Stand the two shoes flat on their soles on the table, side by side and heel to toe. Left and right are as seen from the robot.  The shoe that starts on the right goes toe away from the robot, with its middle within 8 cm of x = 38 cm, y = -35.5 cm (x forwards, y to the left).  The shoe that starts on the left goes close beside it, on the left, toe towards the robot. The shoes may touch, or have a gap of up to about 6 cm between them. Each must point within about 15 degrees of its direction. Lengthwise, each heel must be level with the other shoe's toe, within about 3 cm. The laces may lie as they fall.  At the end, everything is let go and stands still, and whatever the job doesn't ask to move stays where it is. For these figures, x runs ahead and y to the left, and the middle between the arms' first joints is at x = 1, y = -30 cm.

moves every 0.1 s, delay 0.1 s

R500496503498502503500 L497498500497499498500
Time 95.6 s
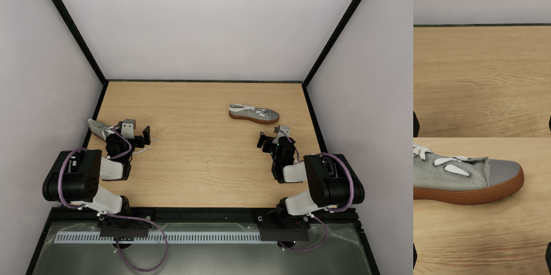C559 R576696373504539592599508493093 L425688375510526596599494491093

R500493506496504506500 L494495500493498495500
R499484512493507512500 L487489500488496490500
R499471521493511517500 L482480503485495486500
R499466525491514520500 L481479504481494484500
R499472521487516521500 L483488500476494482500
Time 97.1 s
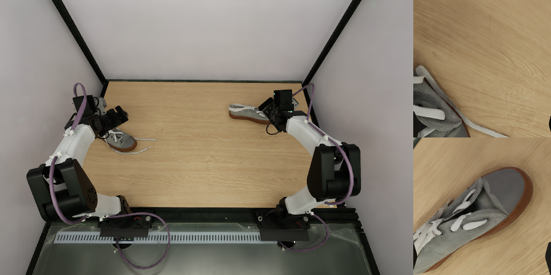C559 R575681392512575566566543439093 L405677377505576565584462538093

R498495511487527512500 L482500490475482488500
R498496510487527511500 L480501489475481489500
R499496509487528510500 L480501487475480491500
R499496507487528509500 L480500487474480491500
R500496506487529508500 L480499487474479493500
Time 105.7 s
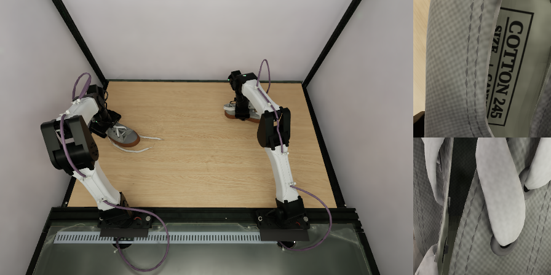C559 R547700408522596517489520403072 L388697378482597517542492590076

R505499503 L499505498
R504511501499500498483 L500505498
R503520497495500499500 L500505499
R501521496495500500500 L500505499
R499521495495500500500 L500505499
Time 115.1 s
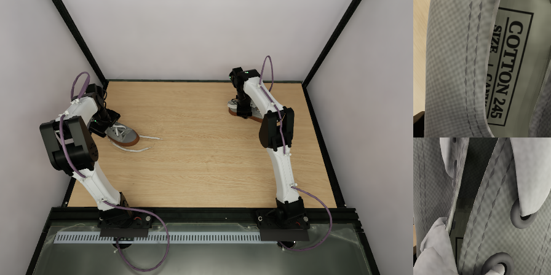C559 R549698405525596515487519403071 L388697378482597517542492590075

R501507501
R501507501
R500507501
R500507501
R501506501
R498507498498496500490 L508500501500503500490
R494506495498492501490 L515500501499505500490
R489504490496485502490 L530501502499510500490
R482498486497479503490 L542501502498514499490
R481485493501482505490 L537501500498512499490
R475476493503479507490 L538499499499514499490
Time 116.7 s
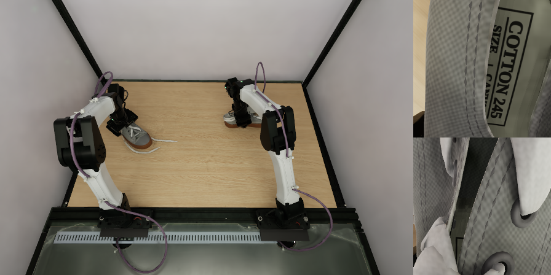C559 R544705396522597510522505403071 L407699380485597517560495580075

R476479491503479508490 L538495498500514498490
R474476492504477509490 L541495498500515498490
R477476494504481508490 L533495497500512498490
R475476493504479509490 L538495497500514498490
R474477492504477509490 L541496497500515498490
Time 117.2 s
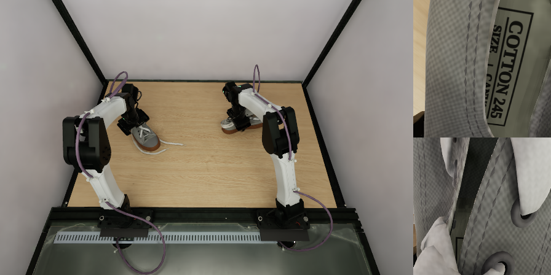C559 R539705390515598510546502411071 L421699381488598518572496569075

R478479493504482508490 L533496497500513498490
R475479492504479509490 L538496498500514498490
R473478492505477509490 L542496499500515498490
R477479494505481509490 L534496499500513498490
R474478492506479509490 L539496501500514498490
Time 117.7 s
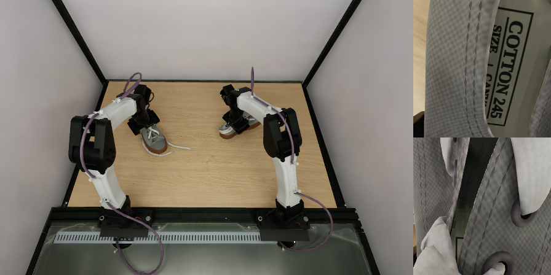C559 R536706384511599510564501423071 L432699380491598520581496559075

R472478493506477510490 L542496503500515498490
R476479495506481509490 L534496504500512498490
R473478494506479510490 L539499505500514498490
R471479494507477510490 L543503503499516498490
R475480495507481510490 L534504502498513499490
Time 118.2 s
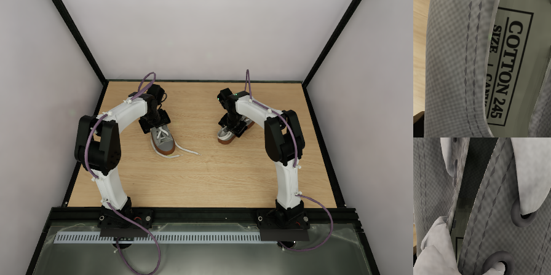C559 R531705380506599510580502440071 L445698381494597522589495546075

R472479493507479510490 L539503502498514499490
R470478493507477511490 L543502503499516498490
R474479497507481510490 L535502503499513498490
R472479494507478510490 L540502502499514498490
R470479493508476511490 L544503501499516498490
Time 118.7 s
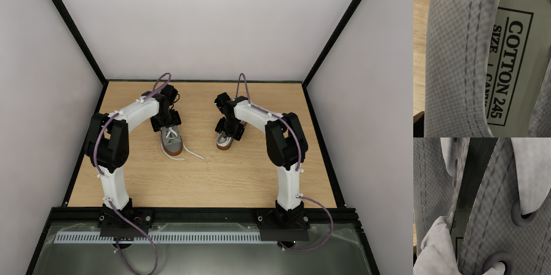C559 R527706374500599511592504460071 L457699382497597523595495532075

R474480495508481511490 L536502502499513498490
R471478494508479511490 L541502502500515498490
R468478495509477512490 L543502501500516498490
R471479498509481511490 L535502502500513499490
R470480495509479511490 L539503502500514499490
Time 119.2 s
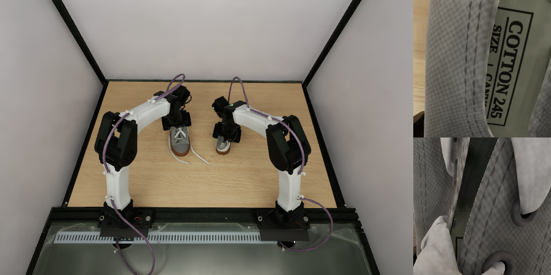C559 R522706369495599512599507486071 L471699384501597524599495516075

R470480495509479511490 L538503500499514499490
R472480497509481512490 L535503501499513499490
R474486499508485512490 L528510500499510498490
R476491503507489512490 L521515498499508498490
R478494505507492511490 L516519498499506499490
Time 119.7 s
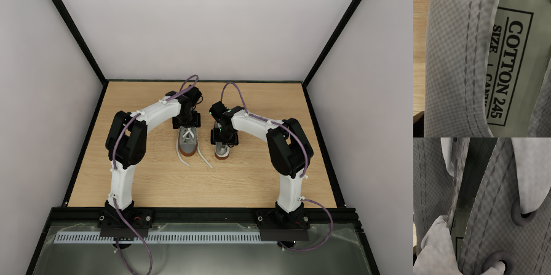C559 R519707365491599512600509504071 L481700384504597524600495505075

R478495506507493511490 L515520500499506498490
R478492507506495511490 L512517500499505498490
R478492507506496511490 L510517498499504498490
R478494507505496511490 L509516497499504498490
R479496506505497510490 L509518497499504499490
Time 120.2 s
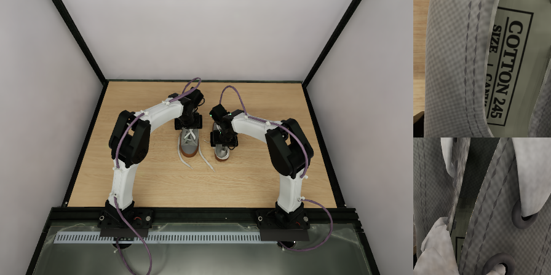C559 R519710365490599514599509507071 L482703385504597524600495503075

R480498506504497510490 L509519496499504499490
R480501506504497510490 L509520497499503499490
R480500506504497510490 L508517496499503499490
R480499507504497510490 L508514496498503499490
R480498507504497510490 L507511497499503499490
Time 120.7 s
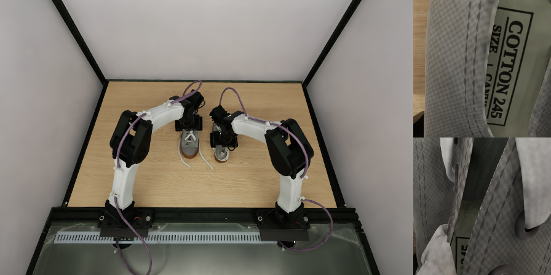C559 R518711364489598514599510508071 L482707385504597524600495503075

R480497507504498509490 L507510497499503499490
R480497507504498509490 L507510497499503499490
R480497507504498509490 L507510496498503499490
R481497507504498509490 L506509496498503499490
R481497507504498509490 L505507496
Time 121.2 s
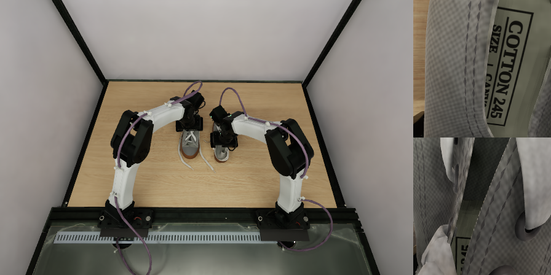C559 R518711364489598514599510508071 L483708385505597524600494502075

R481497508504498509490 L503503497
R481497507504498509490
R481497508504498509490
R481497508504498509490
R481497507503498509490
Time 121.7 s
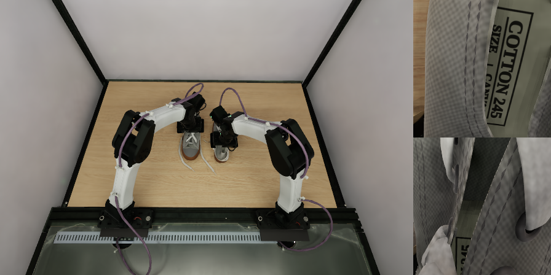C559 R518711364489598515599510508071 L484710384506597523600494500075

R481497508503498509490
R481497508503498508490
R481497508503498508523 L499499500500500500518
R482497508503498508523 L499499500500500500518
R487496505503498506520 L499499500500500500516
R498499501
hold
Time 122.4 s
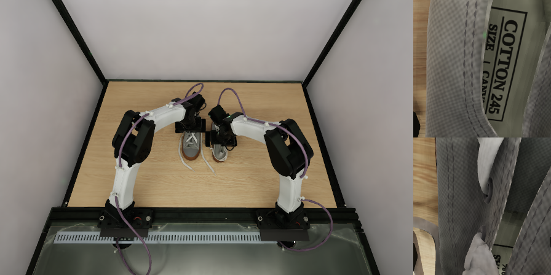C559 R514710366482597517598517511092 L484710384507597523600493500092

hold
R501485500 L499484500
R502470499 L499470500
R503451499 L500451500
R505433499 L501433502
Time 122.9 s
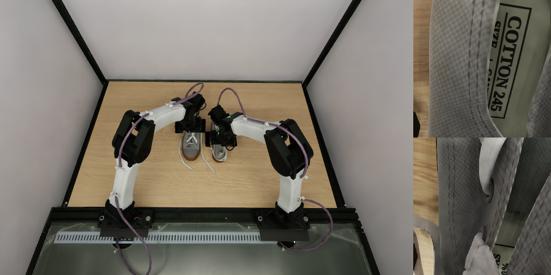C559 R513709366481597516598517512092 L484707384506598521600494500092

R512422498 L495425499
R521421494 L487426493
R537431486499502498500 L472436483
R551442480497503496500 L460444480497499502500
R557454477495503494500 L455452480497499502500
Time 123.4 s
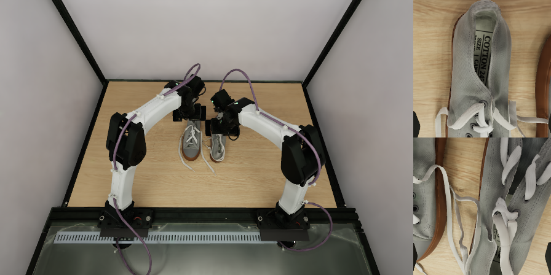C559 R514686367475595520596522514092 L483685384508596525600492499092

R555459477495502494500 L457455482
R540472480496501494500 L472470486
R527482484496501495500 L484483489
R517489488497501495500 L493492493
R514492491497502496500 L496494496
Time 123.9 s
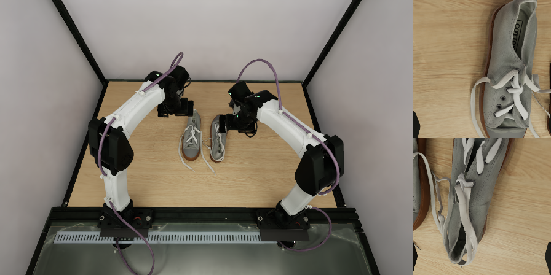C559 R526676363477595519597521513092 L472673380507597524600493500092

R513491493498502496500 L497494498
R513491493498502496500 L497494498
R511491494498502497500 L498494499
R509493495499502497500 L498494501
R508495496 L498495501
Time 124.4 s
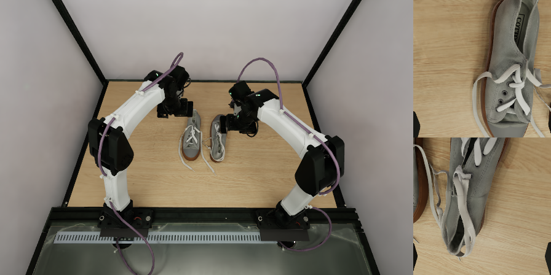C559 R527675361478596517597520513092 L471673379506597522600494499092

R506499498 L499496501
R504500500
R502501502
R500501502
R499501502
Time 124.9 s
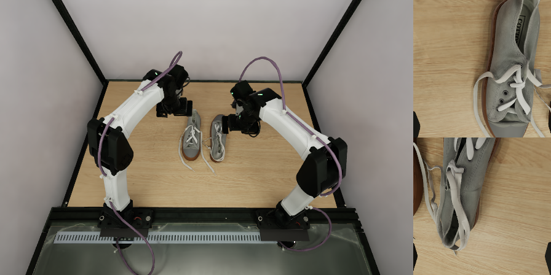C559 R529673360480597516598518512092 L471672379506597522600494500092

R499501502
R498501502
R498501502
R498501502
R498501501
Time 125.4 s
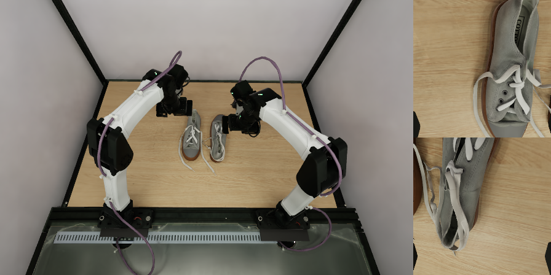C559 R529673360481597517598518511092 L471672379506597523600493500092

R498501501
R499501501
R499501501
hold
hold
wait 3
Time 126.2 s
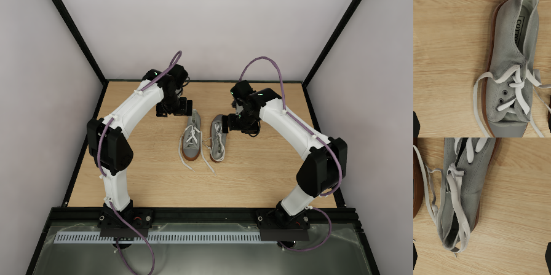C559 R529673361480596517598518511092 L471671379506597523600493500092

hold
hold
hold
hold
hold
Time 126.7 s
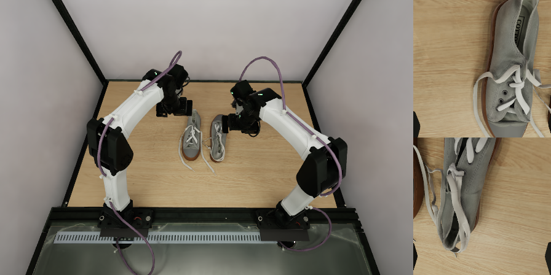C559 R529673361480596517598518511092 L471671379506597523600493500092

done
